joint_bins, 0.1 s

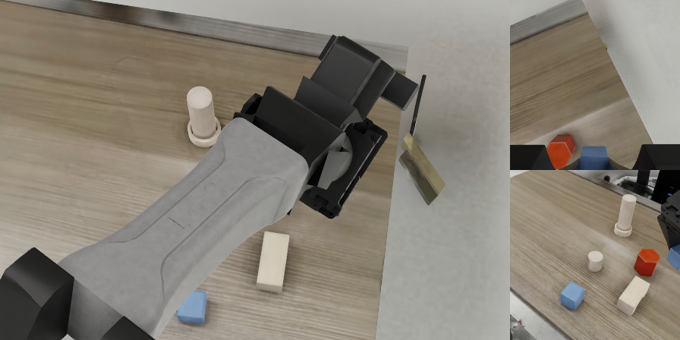R joints -25 86 61 -39 -1 0, 285 -133 87, 40 -18 -90, -42 -91 0, 26. Camera -18 -127 827, 39 8 -92, 19 -98 0

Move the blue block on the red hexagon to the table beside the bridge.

128 130 121 136 130 133 69
